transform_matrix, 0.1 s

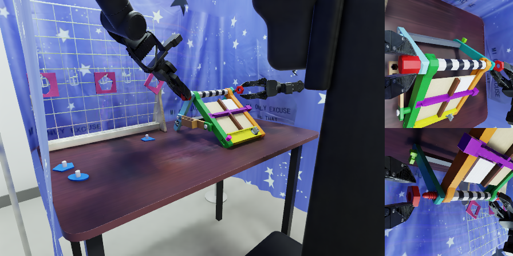R 350 -231 174, 69 71 -11, 12 3 99, 35. L 358 95 174, 3 -71 -70, -100 0 -5, 32. Camera -332 594 281, 76 -59 -27, -61 -79 -1
right matrix: -0.711 0.121 0.692 0.350 0.700 0.031 0.713 -0.231 0.065 0.992 -0.107 0.174; gripper: 0.035
left matrix: -0.034 -0.999 0.030 0.358 -0.706 0.003 -0.709 0.095 0.708 -0.045 -0.705 0.174; gripper: 0.032

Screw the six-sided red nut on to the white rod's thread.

right matrix: -0.706 0.087 0.703 0.357 0.706 0.003 0.708 -0.222 0.059 0.996 -0.064 0.172; gripper: 0.000
left matrix: -0.034 -0.999 0.031 0.358 -0.706 0.002 -0.708 0.095 0.707 -0.045 -0.706 0.175; gripper: 0.000
